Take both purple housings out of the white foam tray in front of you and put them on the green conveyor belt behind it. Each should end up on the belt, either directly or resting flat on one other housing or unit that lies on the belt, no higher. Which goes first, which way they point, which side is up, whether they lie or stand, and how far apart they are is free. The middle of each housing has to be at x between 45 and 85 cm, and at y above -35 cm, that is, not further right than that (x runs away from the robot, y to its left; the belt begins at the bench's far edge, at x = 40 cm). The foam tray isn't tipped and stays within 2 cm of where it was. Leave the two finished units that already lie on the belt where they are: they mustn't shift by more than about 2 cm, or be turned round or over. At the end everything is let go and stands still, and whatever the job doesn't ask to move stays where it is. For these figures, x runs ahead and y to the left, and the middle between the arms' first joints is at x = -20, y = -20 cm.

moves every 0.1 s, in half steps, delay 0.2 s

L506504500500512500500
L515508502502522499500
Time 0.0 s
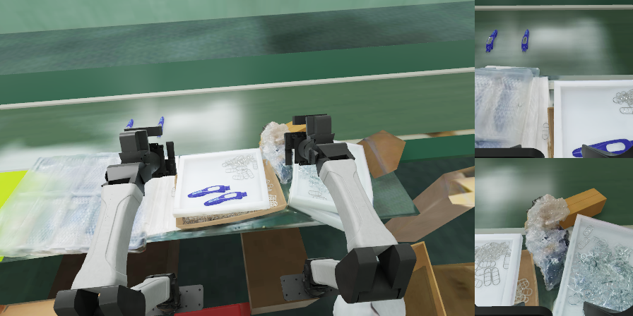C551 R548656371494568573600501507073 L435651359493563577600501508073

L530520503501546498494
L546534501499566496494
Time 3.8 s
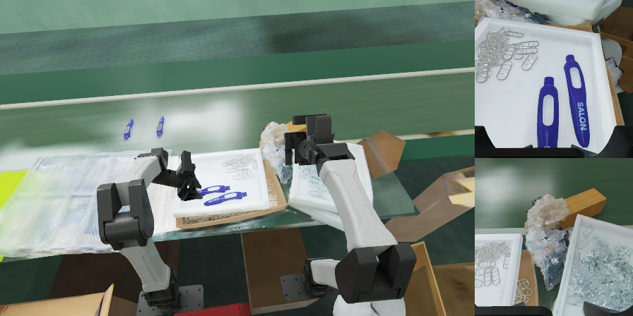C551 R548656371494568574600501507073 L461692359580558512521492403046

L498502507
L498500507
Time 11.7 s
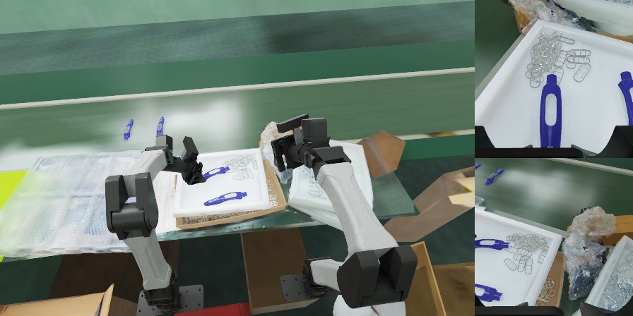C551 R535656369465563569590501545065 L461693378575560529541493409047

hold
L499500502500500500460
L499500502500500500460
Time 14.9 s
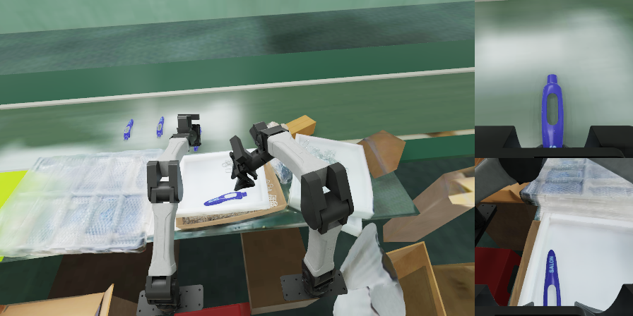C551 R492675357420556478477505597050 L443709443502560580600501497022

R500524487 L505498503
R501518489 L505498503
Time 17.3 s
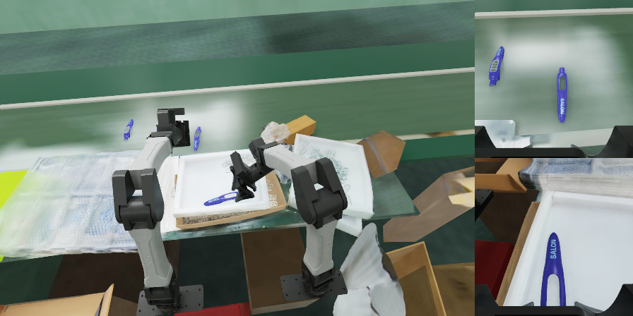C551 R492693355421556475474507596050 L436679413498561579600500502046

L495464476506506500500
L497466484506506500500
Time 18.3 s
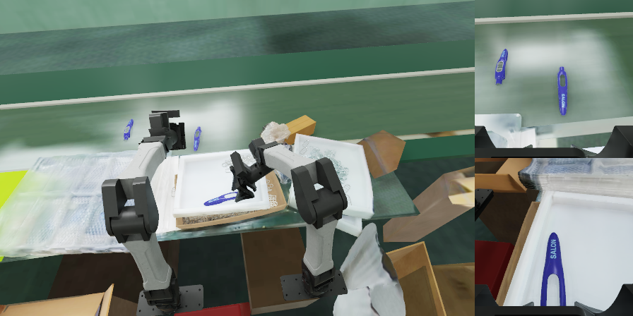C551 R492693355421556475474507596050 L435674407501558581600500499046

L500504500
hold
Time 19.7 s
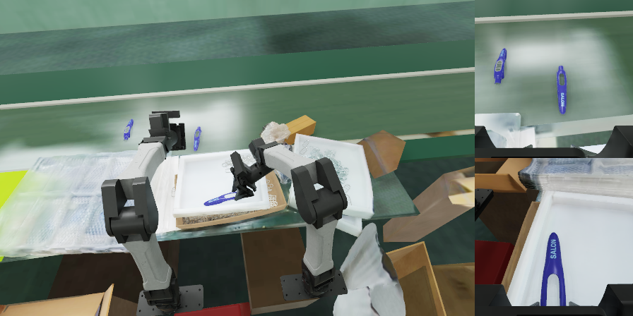C551 R492693355421556475474507596028 L435674407501559581600500499046

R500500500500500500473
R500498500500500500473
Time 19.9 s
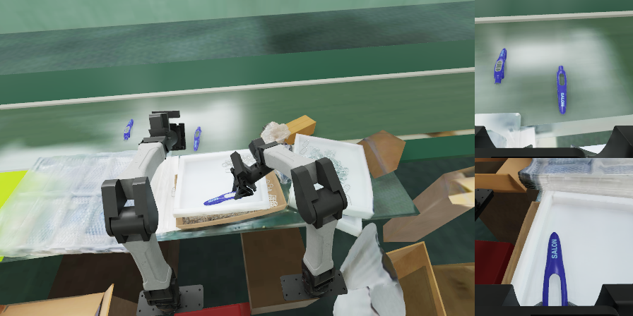C551 R492693355421556475474507596028 L435674407501559581600500499046

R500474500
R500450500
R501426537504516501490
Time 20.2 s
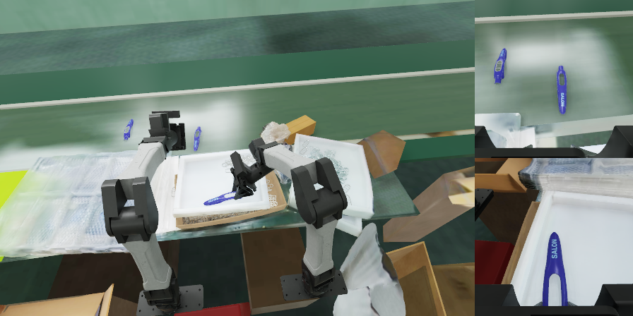C551 R492693355421556475474507596028 L435674407501559581600500499046

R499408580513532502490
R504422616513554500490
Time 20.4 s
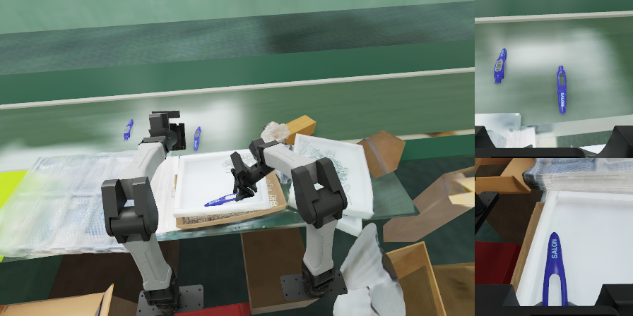C551 R492691353422557472475512596028 L435674407501559581600500499046

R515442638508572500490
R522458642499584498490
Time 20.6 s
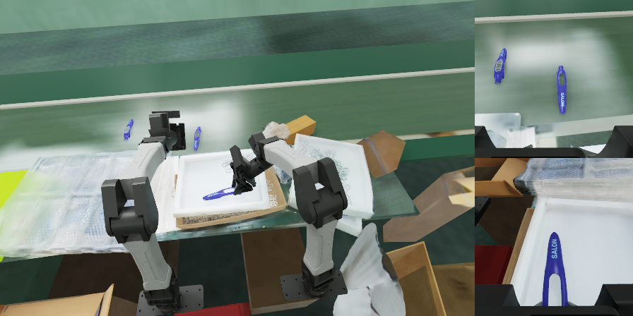C551 R491686363419557484484505599028 L435674407501559581600500499046

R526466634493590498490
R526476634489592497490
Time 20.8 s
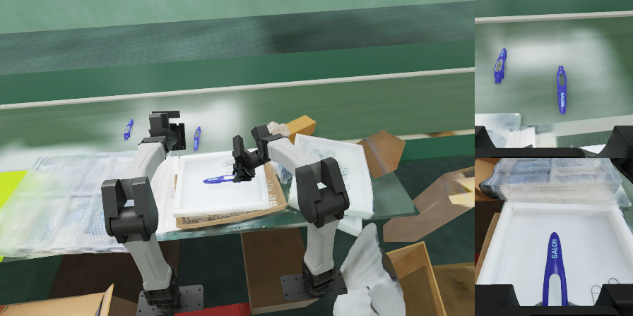C551 R492685373417556498498500600028 L435674407501559581600500499046

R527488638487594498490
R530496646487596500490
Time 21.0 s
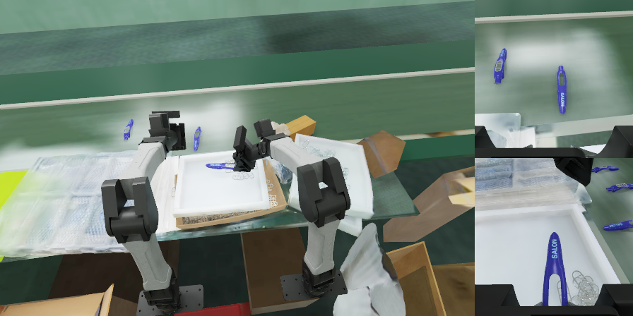C551 R493683384419556517519498598028 L435674407501559581600500499046

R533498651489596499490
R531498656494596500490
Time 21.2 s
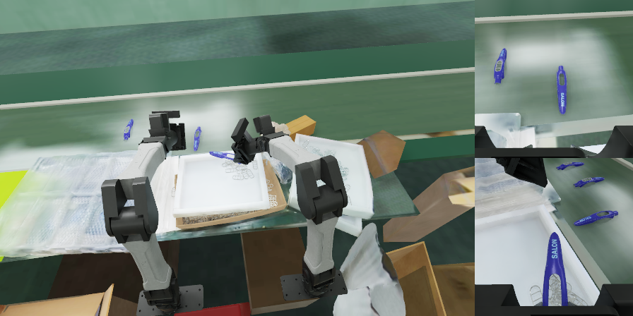C551 R493683395424557533539499592028 L435674407501559581600500499046

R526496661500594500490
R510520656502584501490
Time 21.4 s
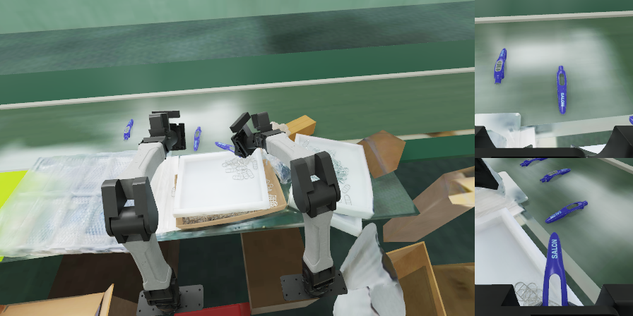C551 R495685407434559547559501581028 L435674407501559581600500499046

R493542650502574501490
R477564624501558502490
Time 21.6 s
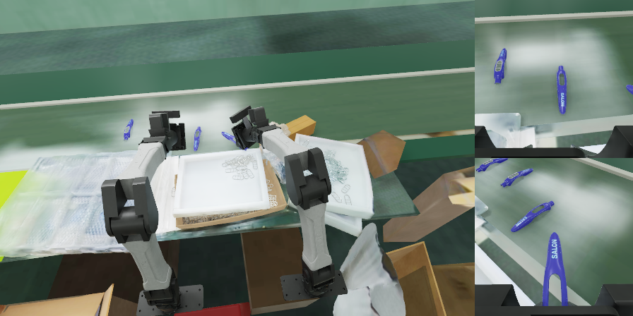C551 R497687420447560560575500566028 L435674407501559581600500499046

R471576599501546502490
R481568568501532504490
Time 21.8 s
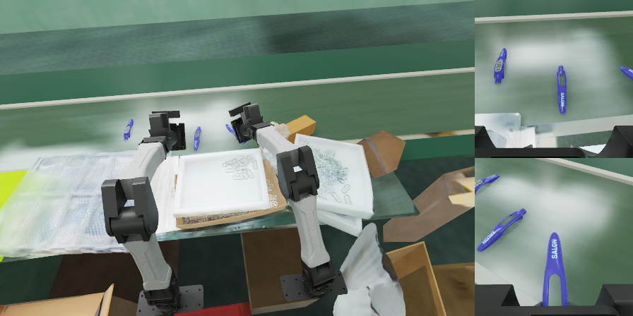C551 R496692432458560568585499553028 L435674407501559581600500499046

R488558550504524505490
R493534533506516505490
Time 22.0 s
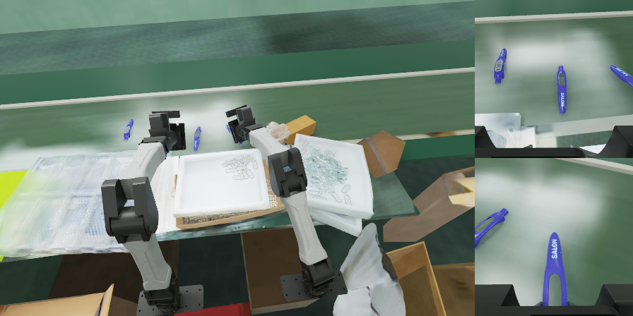C551 R494702439465561571590499544028 L435674407501559581600500499046

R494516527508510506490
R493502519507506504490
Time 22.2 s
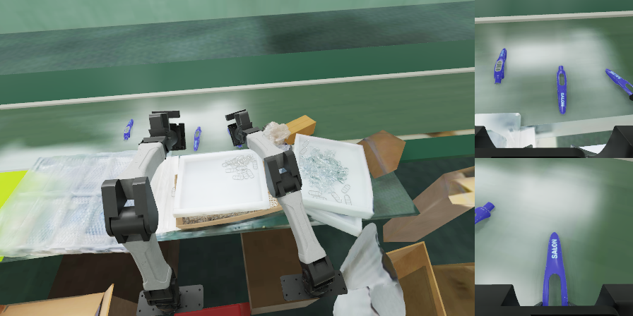C551 R494709442469562572592499540028 L435674407501559581600500499046

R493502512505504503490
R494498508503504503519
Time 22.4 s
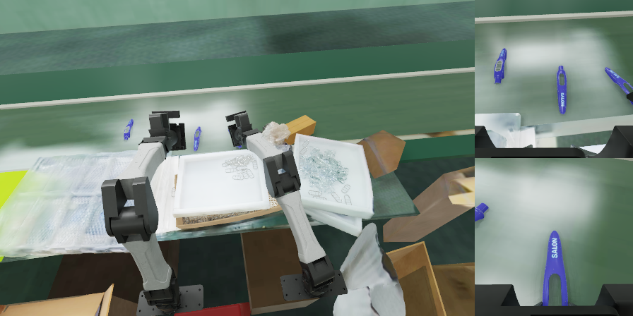C551 R494710443470561573592499538028 L435674407501559581600500499046

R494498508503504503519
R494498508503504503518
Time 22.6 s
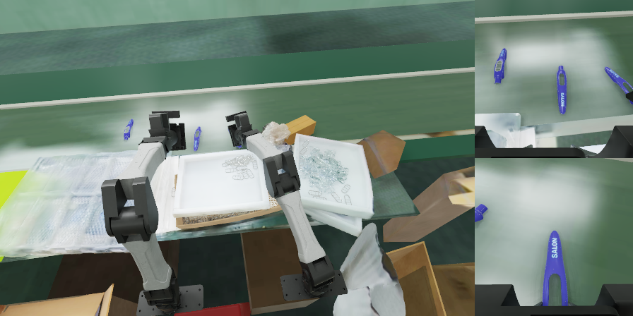C551 R493711444470560574592499538028 L435674407501559581600500499046

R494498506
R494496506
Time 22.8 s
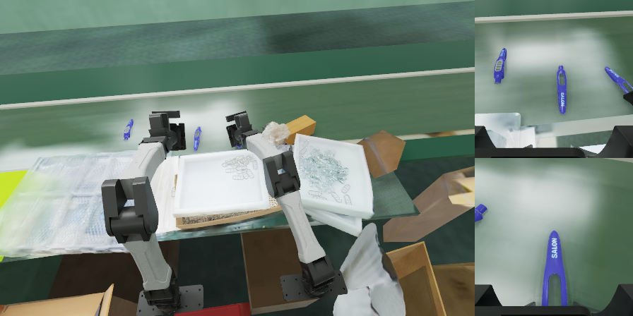C551 R494711444470560574592499538047 L435674407501559581600500499046

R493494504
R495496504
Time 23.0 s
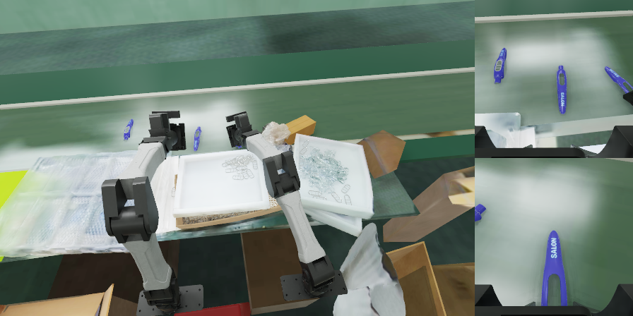C551 R494711444470560574593499537046 L435674407501559581600500499046

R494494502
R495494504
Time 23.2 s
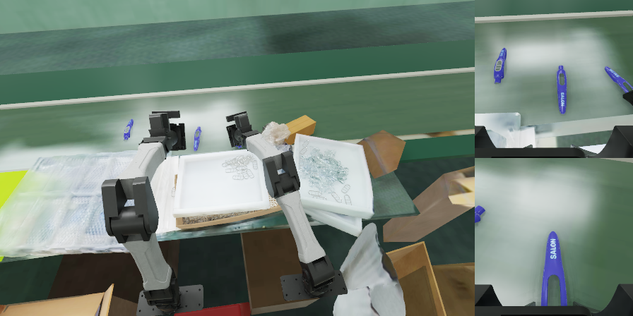C551 R493711444471560575593500537046 L435674407501559581600500499046

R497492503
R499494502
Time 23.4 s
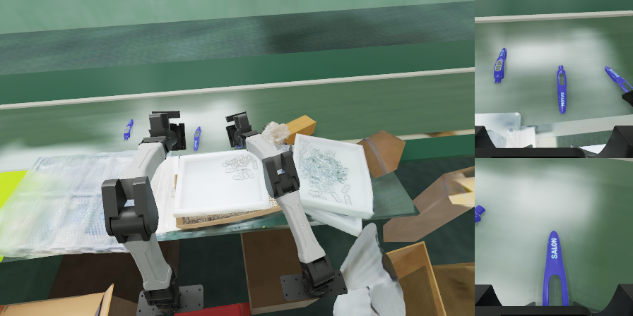C551 R493711444471560575593500537046 L435674407501559581600500499046

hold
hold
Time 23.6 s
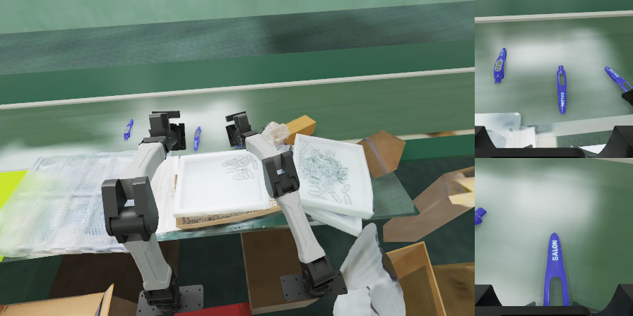C551 R493711445471559575593500537046 L435674407501559581600500499046

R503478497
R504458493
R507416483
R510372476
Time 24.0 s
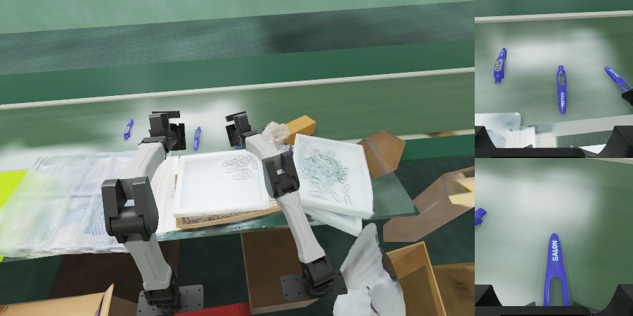C551 R493711444471560575593500537046 L435674407501559581600500499046

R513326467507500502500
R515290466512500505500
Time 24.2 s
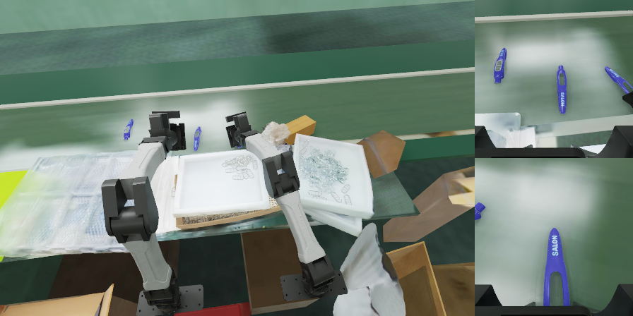C551 R494711442472563572593500536046 L435674407501559581600500499046

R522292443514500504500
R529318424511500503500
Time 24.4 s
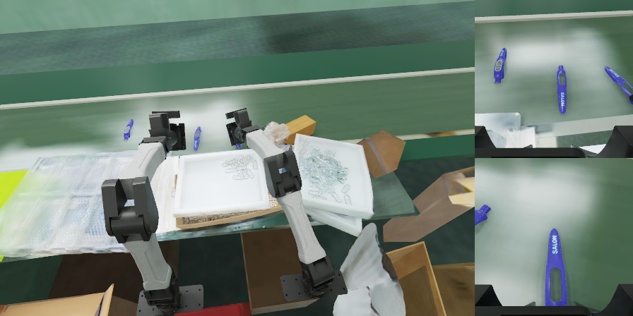C551 R494702440472564572593500536046 L435674407501559581600500499046

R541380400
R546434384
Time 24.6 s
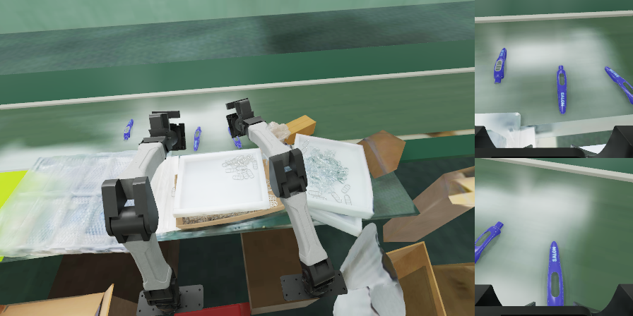C551 R496686436471561574593500536046 L435674407501559581600500499046

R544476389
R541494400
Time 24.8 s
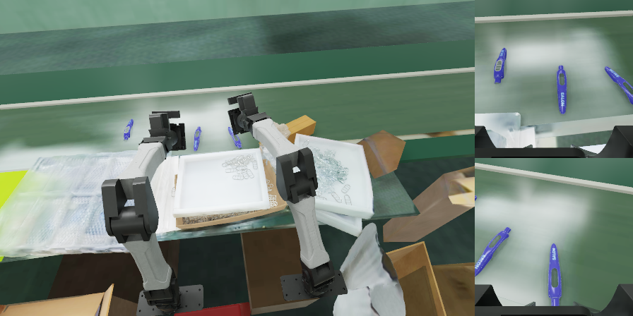C551 R500676427471558576593500536046 L435674407501559581600500499046

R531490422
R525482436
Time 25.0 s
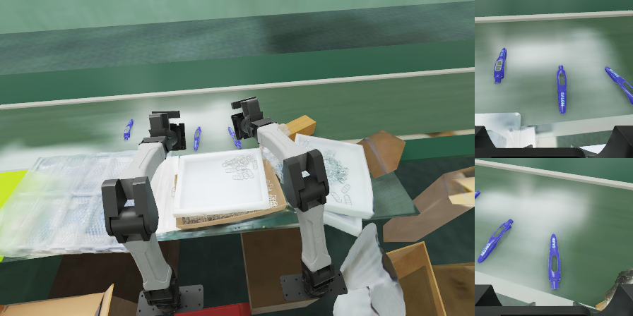C551 R502677421471560575593500536046 L435674407501559581600500499046

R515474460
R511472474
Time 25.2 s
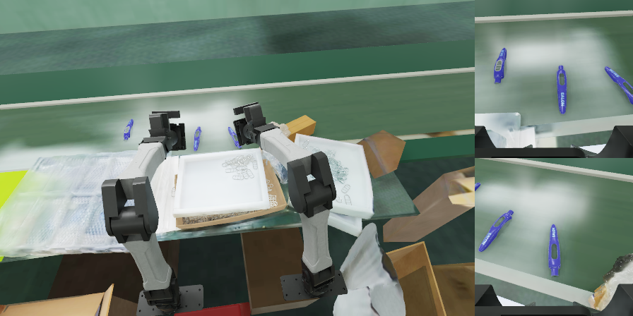C551 R504679415472561574593500536046 L435674407501559581600500499046

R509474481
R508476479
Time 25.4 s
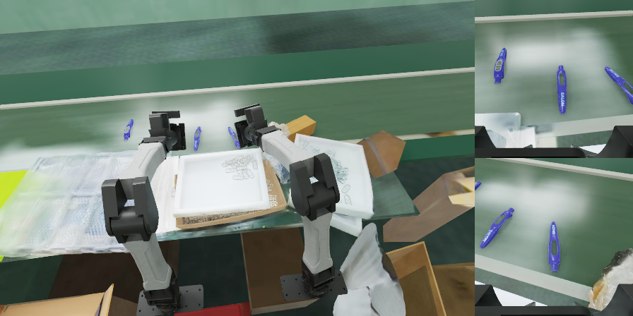C551 R505678414471560574593500536046 L435674407501559581600500499046

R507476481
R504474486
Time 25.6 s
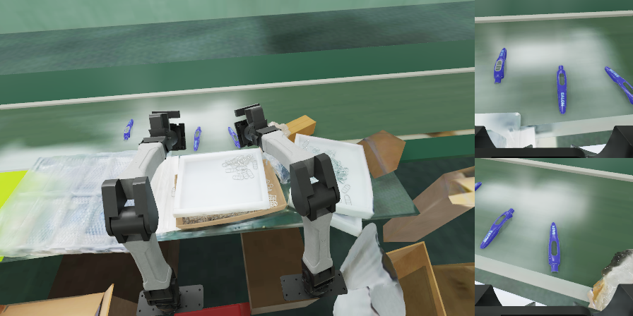C551 R505678413472561574593500536046 L435674407501559581600500499046

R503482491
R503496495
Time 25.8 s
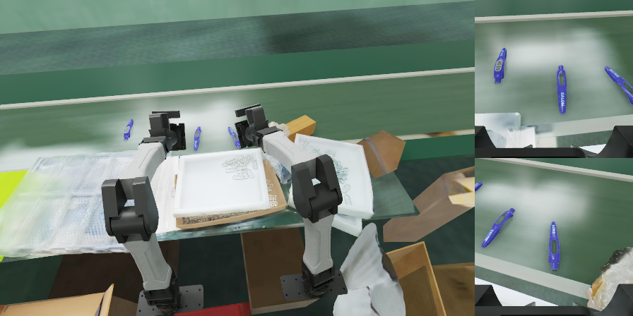C551 R505676412471560575593500536046 L435674407501559581600500499046

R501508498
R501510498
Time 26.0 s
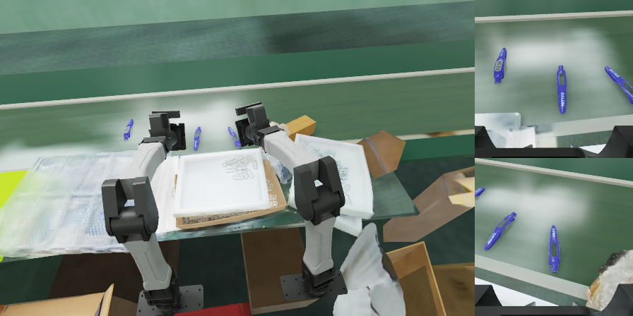C551 R505674412471558576593500536046 L435674407501559581600500499046

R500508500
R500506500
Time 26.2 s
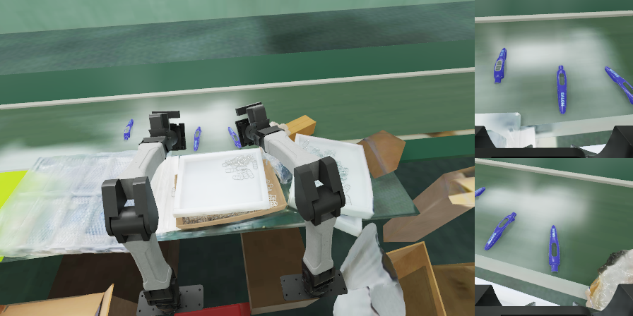C551 R506674411471559576593500536046 L435674407501559581600500499046

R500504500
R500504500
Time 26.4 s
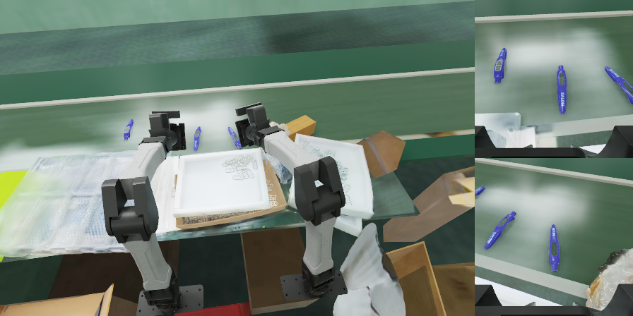C551 R506674411471559575593500536046 L435674407501559581600500499046

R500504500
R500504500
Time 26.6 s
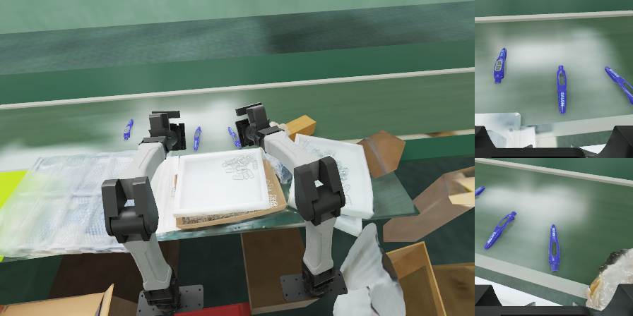C551 R506674411471559575593500536046 L435674407501559581600500499046

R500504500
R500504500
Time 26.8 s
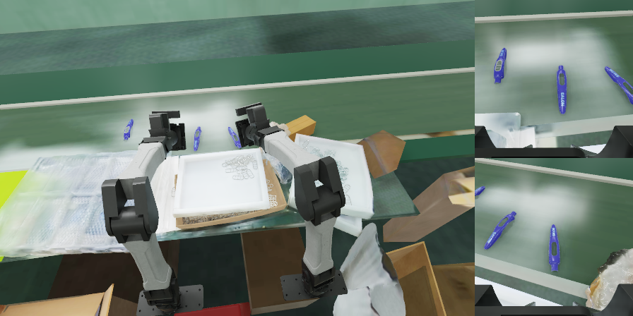C551 R506674411471559575593500536046 L435674407501559581600500499046

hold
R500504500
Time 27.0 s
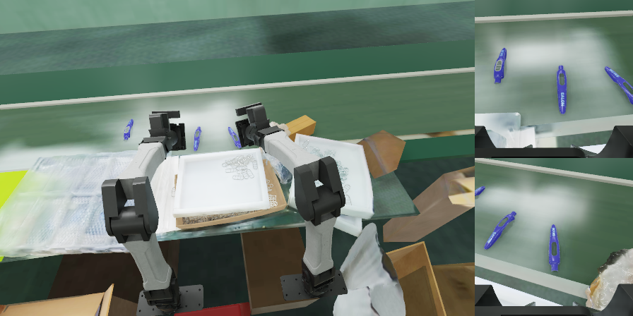C551 R506674411471559575593500536046 L435674407501559581600500499046

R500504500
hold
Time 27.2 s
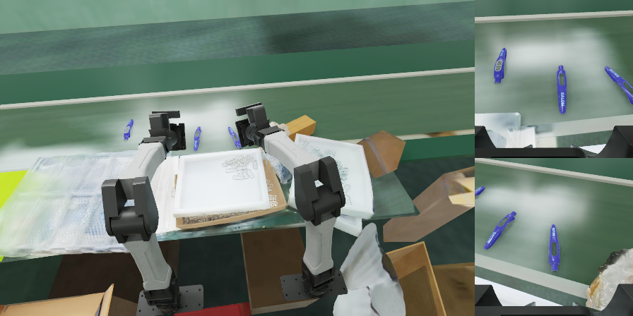C551 R506674411471559575593500536046 L435674407501559581600500499046

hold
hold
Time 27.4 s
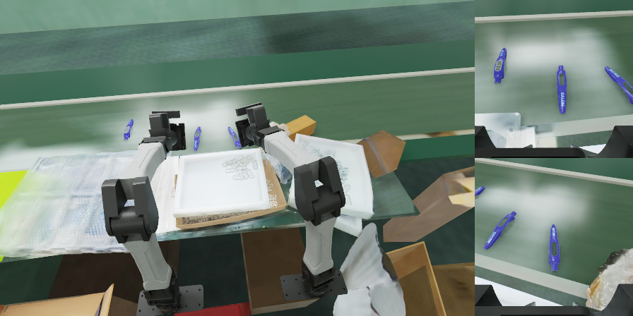C551 R506674411471559575593500536046 L435674407501559581600500499046

done
